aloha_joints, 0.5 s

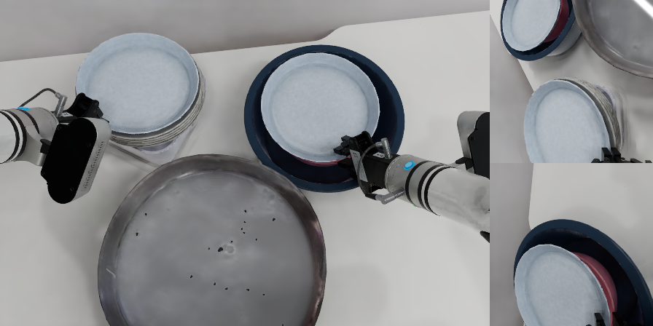R joints 96 98 -60 85 -36 -42 126, 445 -134 97, 52 32 -79, -78 -21 -60, 15. L joints -84 -82 52 -45 125 39 -3, 524 209 149, 39 -34 -86, -69 51 -52, 3. Camera 167 54 939, 32 -5 -95, -14 -99 0
[-1.475, -1.428, 0.901, -0.793, 2.181, 0.672, -0.046, 0.05, 1.684, 1.719, -1.048, 1.481, -0.634, -0.736, 2.200, 0.23]

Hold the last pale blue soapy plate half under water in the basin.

[-1.534, -1.336, 0.894, -0.928, 2.181, 0.660, 0.004, 0.29, 1.697, 1.716, -1.049, 1.498, -0.623, -0.741, 2.193, 0.00]
